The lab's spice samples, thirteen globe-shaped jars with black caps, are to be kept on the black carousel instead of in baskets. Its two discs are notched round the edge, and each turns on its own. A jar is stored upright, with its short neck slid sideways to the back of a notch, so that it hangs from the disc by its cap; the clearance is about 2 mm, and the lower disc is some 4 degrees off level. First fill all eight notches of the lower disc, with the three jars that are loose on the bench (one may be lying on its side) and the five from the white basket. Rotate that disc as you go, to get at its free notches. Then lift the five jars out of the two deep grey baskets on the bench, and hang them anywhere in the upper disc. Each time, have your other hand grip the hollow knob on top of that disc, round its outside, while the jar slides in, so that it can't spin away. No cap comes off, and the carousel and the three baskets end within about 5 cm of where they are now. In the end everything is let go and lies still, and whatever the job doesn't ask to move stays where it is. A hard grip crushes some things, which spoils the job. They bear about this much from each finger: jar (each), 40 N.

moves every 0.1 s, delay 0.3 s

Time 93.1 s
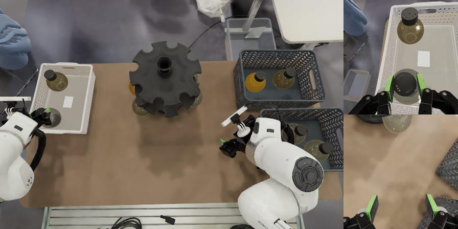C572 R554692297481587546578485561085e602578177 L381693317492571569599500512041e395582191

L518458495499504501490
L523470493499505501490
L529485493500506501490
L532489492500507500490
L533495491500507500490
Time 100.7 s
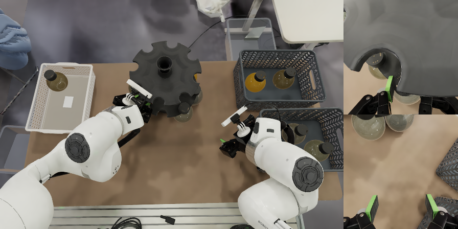C572 R554692297481587546578485561085e602578177 L475688326532571563586506449041e414587205

hold
hold
hold
hold
L500499501500500500523
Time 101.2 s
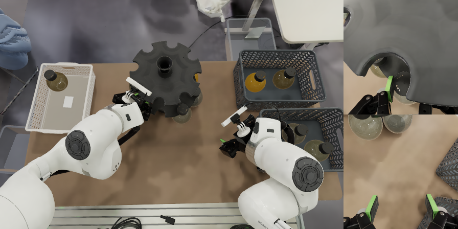C572 R554692297481587546578485561085e602578177 L475688328532571563586506450041e414587205

L500499500500500500523
L500500500500500500523
L499501499500500500514
L493495493500500500506
L488489486
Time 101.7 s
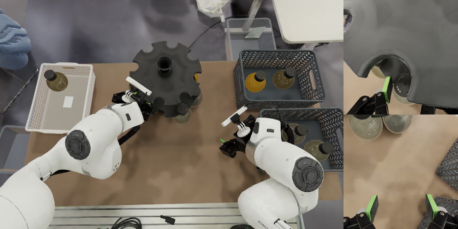C572 R554692297481587546578485561085e602578177 L475688328532571563586506450054e414587205

L480485480500499500500
L477485480500498500500
L471490490500495500500
L469494498499494500500
L467499507499493501500
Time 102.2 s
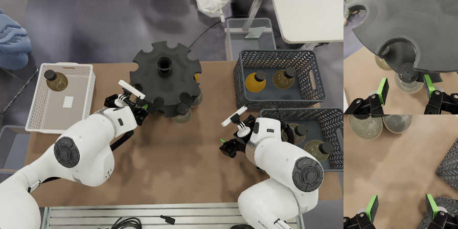C572 R554692297481587546578485561085e602578177 L469684323531571564587506451064e410584199

L468501511499493501500
L470502511500493501500
L470502510500493500500
L470501511500493500500
L469502511499493500500
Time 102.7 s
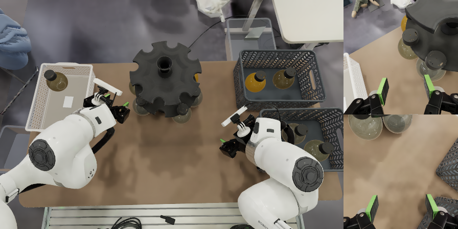C572 R554692297481587546578485561085e602578177 L452682324525571566592504460064e405582195

L469502512499493500500
L469502513499493500500
L470501513500493500500
L470501513500493500500
L469501512500493500500
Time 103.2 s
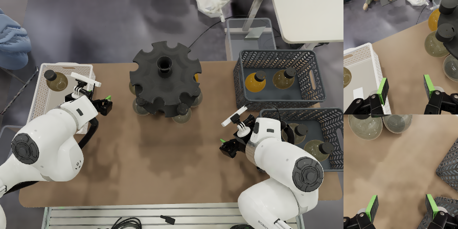C572 R554692297481587546578485561085e602578177 L436682330517571568596503472064e404583196

L469502513499493500500
L469502512499493499500
L470501513500493499500
L470501512500494500500
L469502513500494500500
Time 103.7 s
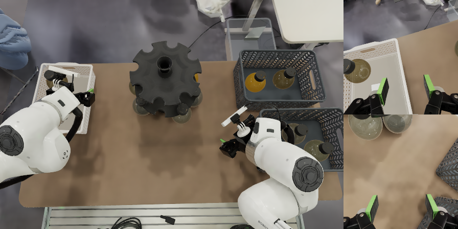C572 R554692297481587546578485561085e602578177 L419683336510571570599502484064e402583199

L469502513500494499500
L469502513500494499500
L470502512500494499500
L472501512500495499500
L483501508499497499500
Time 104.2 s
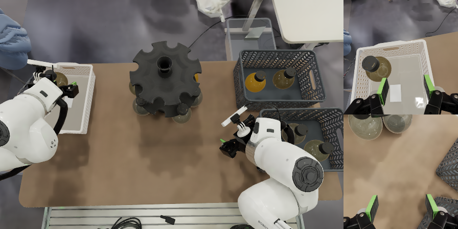C572 R554692297481587546578485561085e602578177 L402684342502571570600501496064e401585203

L485501507499497500500
L487500506
L484501507500497500500
L486501506
L494500504
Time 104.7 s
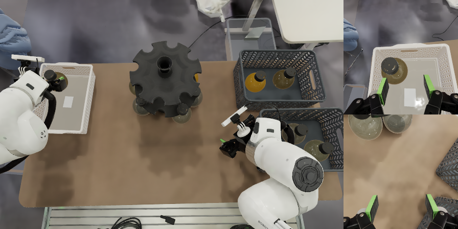C572 R554692297481587546578485561085e602578177 L391684346497572570600500504064e399586207

L496501503500499499500
L494501502
L493501503500498500500
L493500504e504502504
L495501504
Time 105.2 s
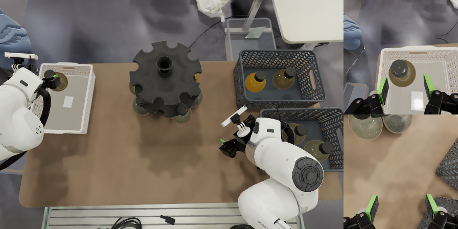C572 R554692297481587546578485561085e602578177 L385684348496572570600500507064e398587209

L494501503500499500500
L495501501
hold
hold
hold
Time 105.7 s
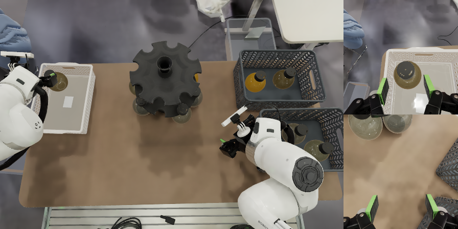C572 R554692297481587546578485561085e602578177 L382685349494571570600500509064e398588210

hold
L499506506
L499512510
L499517516
L500517517
L500511513
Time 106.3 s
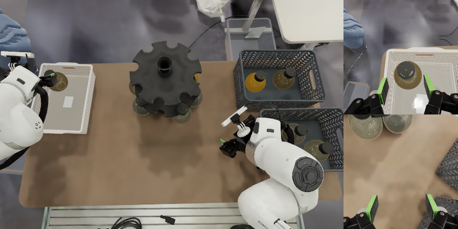C572 R554692297481587546578485561085e602578177 L382686350494572569600500509064e398588211

L499507509
L500504506
L500505505
L500503504500500500467
L500500502500500500467
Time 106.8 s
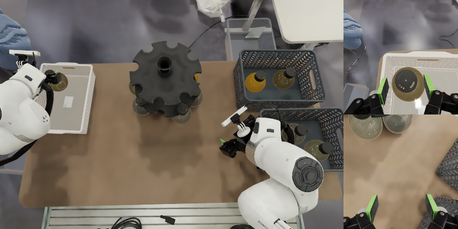C572 R554692297481587546578485561085e602578177 L381693356494572570600500509064e397593219

L500499501500500500471
L501500500500500500480
L501500500500500500489
L501500500500500500491
L500489500500500500491
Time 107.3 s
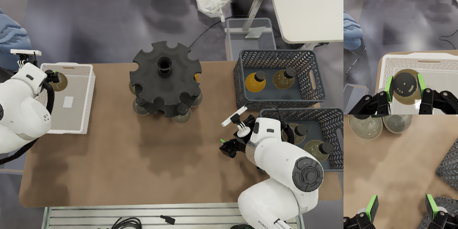C572 R554692297481587546578485561085e602578177 L381694357493572570600500509042e397594221

L500479500500500500491
L501460499
L501451498
L507451493499501500490
L513457489
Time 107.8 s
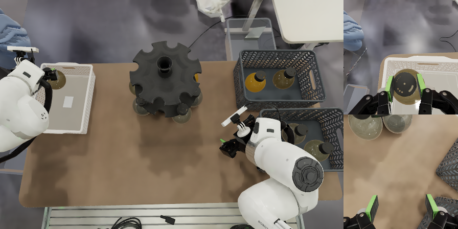C572 R554692297481587546578485561085e602578177 L381688358493571570600500509041e398592218

L521473484500502500490
L524483482500503500490
L526495480500504500490
L527497480500504501490
L527502479500504501490
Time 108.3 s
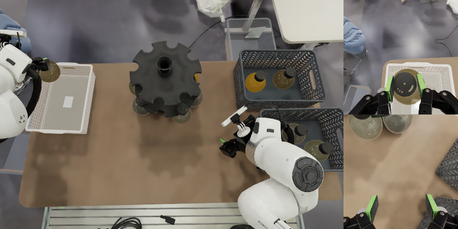C572 R554692297481587546578485561085e602578177 L388667353495571570600500506041e399585204

L527503479500504500490
L528503480500504500490
L529503480500505500490
L528503480501505501490
L526504480501504500490
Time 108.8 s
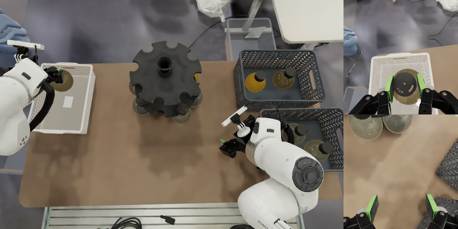C572 R554692297481587546578485561085e602578177 L402667344500572570600501498041e396582195

L527504479500504500490
L528503480500505501490
L528502480500505501490
L527503480500505500490
L527503480500505500490
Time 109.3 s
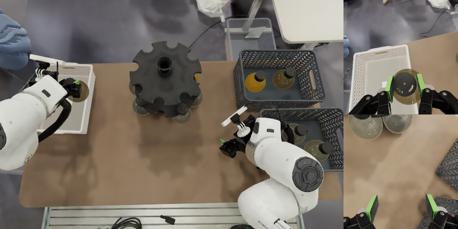C572 R554692297481587546578485561085e602578177 L417669334506572570599502489041e395581189

L528504479501505500490
L528503480501505500490
L527503480500506500490
L527503480500506501490
L528503480500506501490
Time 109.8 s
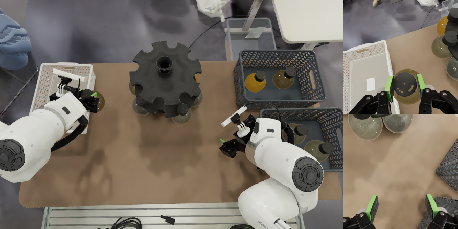C572 R554692297481587546578485561085e602578177 L433671324512572569598503480041e395580184

L527503480501505500490
L527503480500505500490
L527503480500506500490
L528503480500506501490
L527504480501506500490
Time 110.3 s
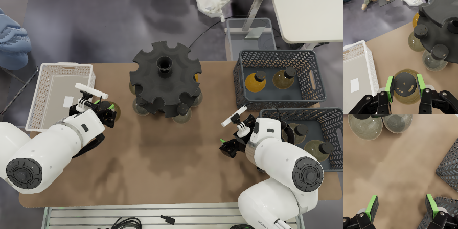C572 R554692297481587546578485561085e602578177 L448673315519572567595504469041e397580181

L527504480501506500490
L528505483501506500490
L529507485500506501490
L531510490500505501490
L531512495500505500490
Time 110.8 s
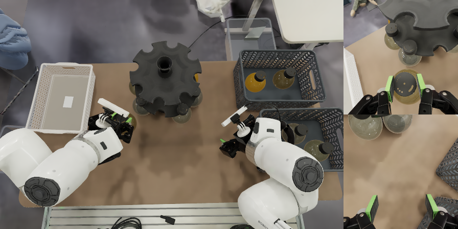C572 R554692297481587546578485561085e602578177 L463675305526571565591505459041e399580179

L531515500501505500490
L527516503501504500490
L517510504
L515507506
L513509504500501500490
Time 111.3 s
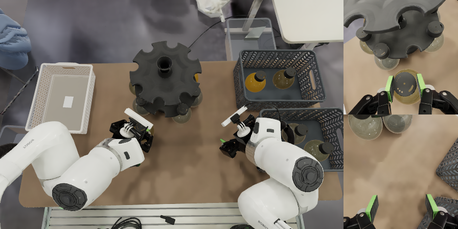C572 R554692297481587546578485561085e602578177 L478681301532572562586506450041e405581185

L514511505
L511508506500501500490
L506503503
L506503501
L505504502500501500490
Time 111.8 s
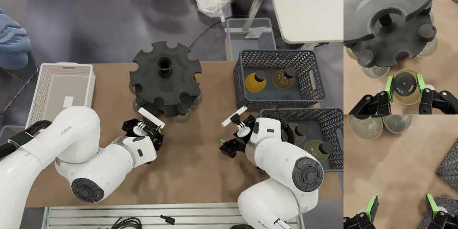C572 R554692297481587546578485561085e602578177 L485686303533571562585505448041e407583196

L507505503
L507504503
L506504502
L506504502
L504502502
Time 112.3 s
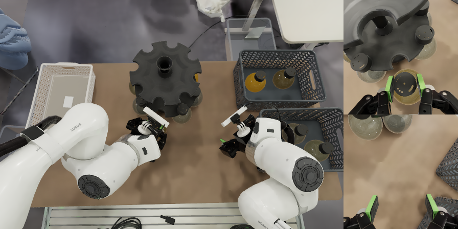C572 R554692297481587546578485561085e602578177 L488688304534572561585505447041e407584200

hold
hold
hold
hold
L501499504
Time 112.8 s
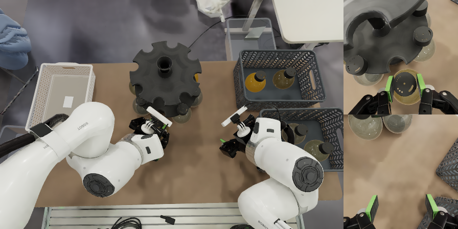C572 R554692297481587546578485561085e602578177 L490690305534571561585506447041e407585202

L503499509
L504500514501499500490
L504502515
L503501509
L503500507
L502500508
L502500508
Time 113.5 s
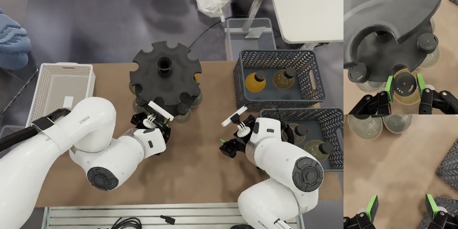C572 R554692297481587546578485561085e602578177 L491689310533571563585506448041e407586206

L502501507500499500490
L502500507
L502500507
L502499508
L501499508
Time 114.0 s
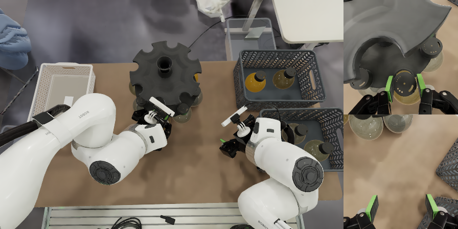C572 R554692297481587546578485561085e602578177 L492689313532571563586506449041e407587208

L502499505
L501500503
hold
hold
hold
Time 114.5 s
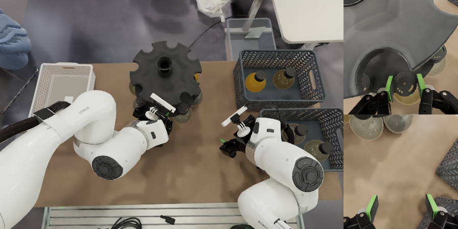C572 R554692297481587546578485561085e602578177 L492689316532571563586506449041e407588210

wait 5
R505496508500503501500 L501499500500500500523
R511493515499506501500 L501499500500500500523
R517490524499508501495 L501499499500500500523
R517490526498509501495 L499502498499500500514
R517489527499509502494 L496498489496497501506
R517488526499509502500 L493492482493495502500
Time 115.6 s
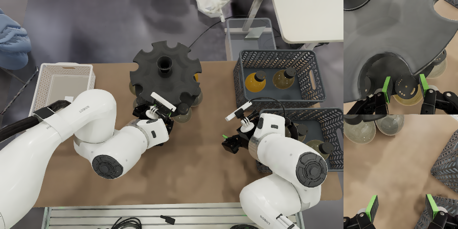C572 R557690301482586547581486556084e601578178 L493689317532570563586506449054e407588209

R518488526499509502500 L490489475491494503500
R510494516498505500500 L492493481494496502500
R510494517499505500500 L494494482494496502500
R505497509500504501500 L496496487495497501500
R513493517499505501495 L492489485493497502500
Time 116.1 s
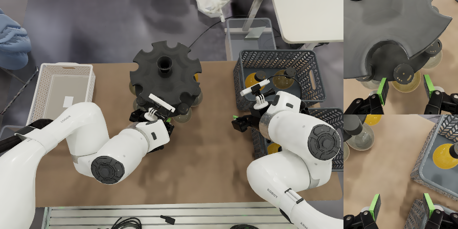C572 R566684314487587548590490543077e600578183 L491686310527576559589503454064e408584201

R506496510499503501495 L492491489495498501500
R512492518499505501500 L490486483492498502500
R511493517499506501500 L487479489494503502500
R515491521499506501500 L482470498495508502500
R512492519499505501500 L481472506497508501500
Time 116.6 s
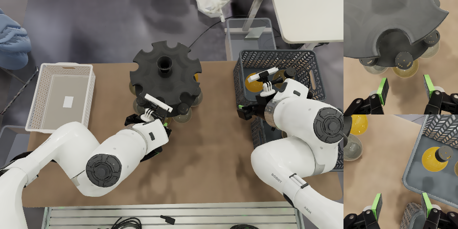C572 R570681320489587548593492536072e600578187 L488681304523582552591501459064e409582189

R511494517499505501495 L484476507497509501500
R512495518499506501495 L486472507498510501500
R513495519499506501500 L483470508497510501500
R514497521499506502500 L485472512498512500500
R515498523499506502500 L489473515499515498500
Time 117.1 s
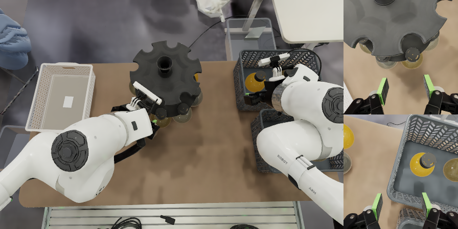C572 R577677330492588547596495526069e600579192 L479667304526586544585501448064e407580179

R512500519500505501500 L493481512499512498500
R513504520500506501500 L498484515500512497500
R515507523499507502500 L503485519502515495500
R517509525499506502500 L506488524502517492500
R513510521499505501500 L508493524503517492500
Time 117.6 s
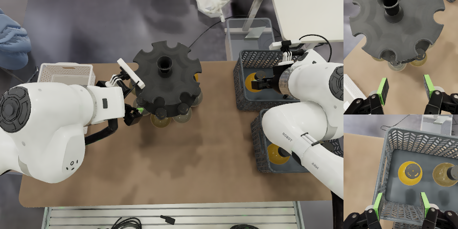C572 R584676340494588547599498516067e600581201 L472654311536586537572500430064e403580180

R504504509 L515497523504516491500
R501500503 L515499523504515490500
L515500524503516490500
L516499524504516491500
L516499524504515491500
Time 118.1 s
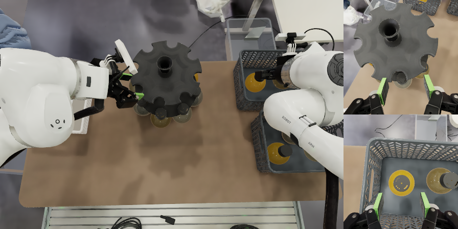C572 R589680349497588547600500508067e600584209 L476649323556578529549497413064e404582192

L516499523504515490500
L519502523503515490500
L520505522503513492500
L515504514502508495500
L514504507501504497500
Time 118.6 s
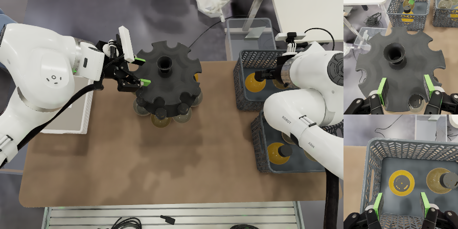C572 R589679349497588547600500507067e600584209 L483649335574565516522499403064e407587208

L512504503501503498500
L515508504500503498500
L512508506
L506503503
L506502500
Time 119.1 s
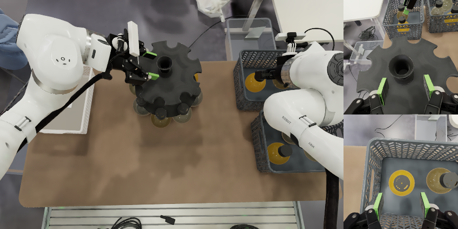C572 R589679349497588547600500507067e600584209 L491653340580559509511501401064e409593219

L506503500
L507505500
L507505501
L507504501
L506503501
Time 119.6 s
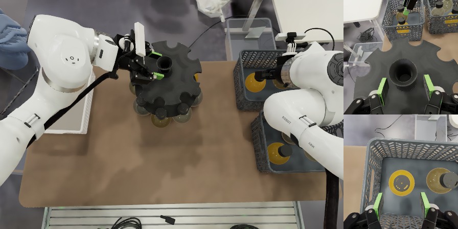C572 R589679349497588547600500507067e600584209 L495655341580559508510501400064e410596222

L503502501
hold
hold
hold
R500508505 L501500500501501499500
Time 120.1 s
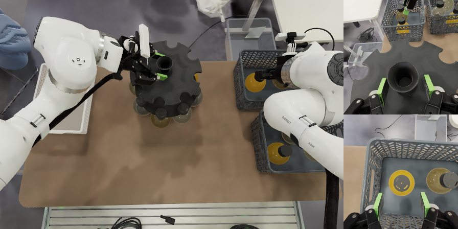C572 R589679349497588547600500507067e600585209 L497656342580559508510501400064e411596223

R500516510 L502499501
R500524515
R499525516
R499518512
R499513509
R500508506
R500507505
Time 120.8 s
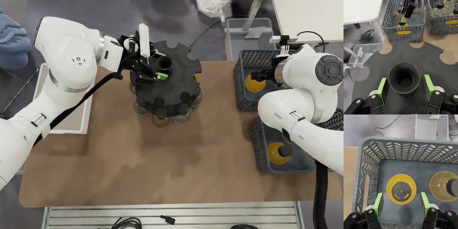C572 R589689353497589546600500507067e599588216 L497656342581558508509501400064e411597223

R500504504501500500465 L499500499501500499460
R500502503501500500465 L499500499501500499460
R500501502500500500468 L500500499500499500461
R500501501500500500477 L501500500500500500470
R500500501500500501486 L500500500500500500479
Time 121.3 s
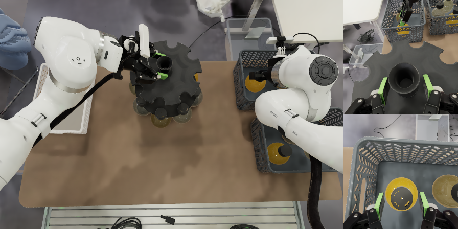C572 R589692355497588547600500507060e599590219 L497656342581558508509502400057e411597223

R500500501500500501491 L499500502500500500484
R500490501500500500491 L499500501500500500484
R499481501500499500491 L499500501500500500484
R499469499
R500465498
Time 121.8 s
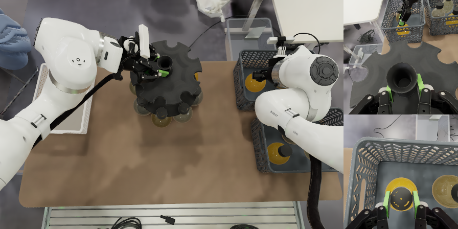C572 R589692355497588547600500507041e599589219 L497656342581558508509502400038e411596223

R500467499
R499468499
R498467499
R498464498
R490467495500497500490
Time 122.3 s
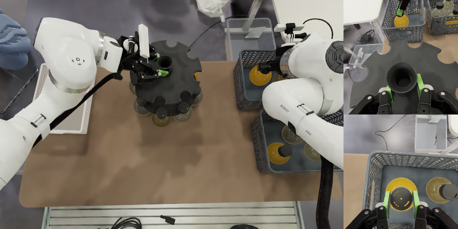C572 R589677356497588547600500508041e599586213 L497656342581558508509502400038e411596223

R484470493500494500490
R485480494499495501490
R483486493499494501490
R476490492500491500490
R467492488500489500490
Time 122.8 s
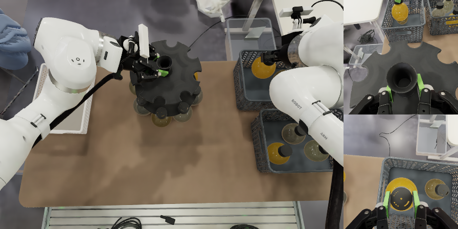C572 R584660354494588547599499513041e599584207 L497656342581558508509502400038e411596223

R469495486500489500490
R471501488500489501490
R469502489500488501490
R468501488500488501490
R469500488500489501490
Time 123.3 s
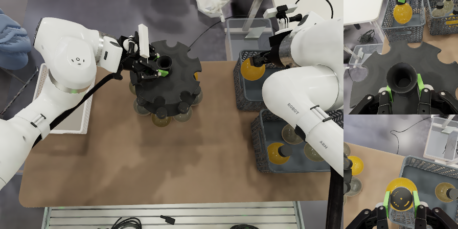C572 R571656349487588545596499530041e598582204 L497656342581558508509502400038e411596223

R469501487500489500490
R469501488500489500490
R468501488500489500490
R471501488500489501490
R483500492500493501490
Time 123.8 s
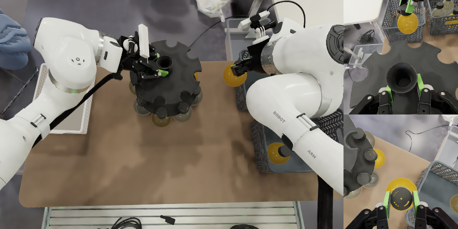C572 R554657343478588542587499549041e597582202 L497656342581558508509502400038e411596223

R487500494500494501490
R486500494500494500490
R482500493500494501490
R486500495500496500490
R493500498
